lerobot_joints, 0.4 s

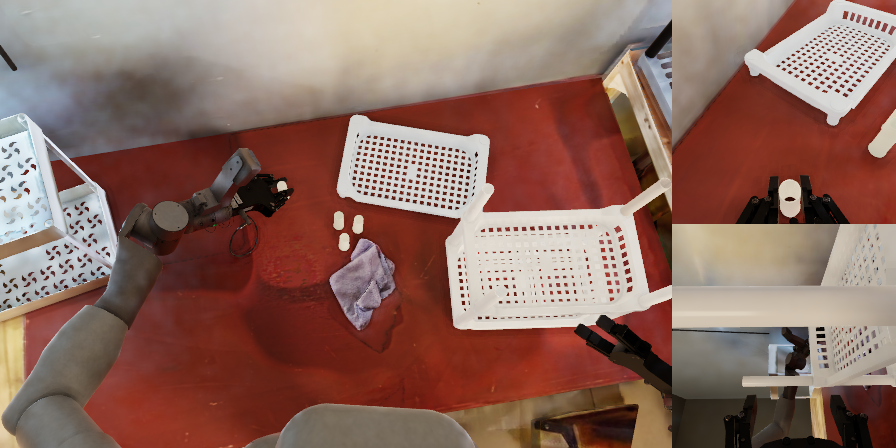R joints -77 42 52 -103 101 58 63, 215 -367 226, 64 76 0, 0 0 -100, 69. L joints -33 41 50 -76 -34 12 -35, 532 106 40, 43 -75 -50, -87 -50 0, 19. Camera 106 21 1084, 31 -1 -95, -4 -100 0
{"right_j1.pos": -77.2, "right_j2.pos": 42.4, "right_j3.pos": 52.2, "right_j4.pos": -103.1, "right_j5.pos": 100.9, "right_j6.pos": 57.9, "right_j7.pos": 63.2, "right_grip.pos": 98, "left_j1.pos": -33.2, "left_j2.pos": 41.1, "left_j3.pos": 50.4, "left_j4.pos": -76.3, "left_j5.pos": -34.0, "left_j6.pos": 11.7, "left_j7.pos": -35.0, "left_grip.pos": 27}

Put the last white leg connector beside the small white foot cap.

{"right_j1.pos": -77.2, "right_j2.pos": 42.4, "right_j3.pos": 52.2, "right_j4.pos": -103.1, "right_j5.pos": 100.9, "right_j6.pos": 57.9, "right_j7.pos": 63.2, "right_grip.pos": 99, "left_j1.pos": -33.7, "left_j2.pos": 42.5, "left_j3.pos": 49.6, "left_j4.pos": -79.6, "left_j5.pos": -35.1, "left_j6.pos": 14.6, "left_j7.pos": -34.9, "left_grip.pos": 6}
